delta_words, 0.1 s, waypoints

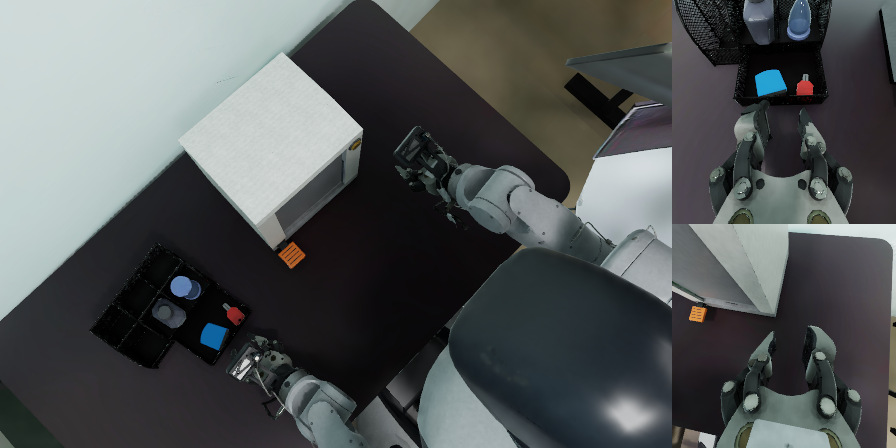R 140 1161 356, -60 64 48, 62 0 78, 37. L -194 1291 -10, -72 48 51, 58 1 81, 36. Camera 1334, 0 98 19, 100 0 0

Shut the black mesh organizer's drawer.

R right 0 tipaway 0 close 1 L left 6 down 11 tipaway 2 ccw 1 tipleft 2
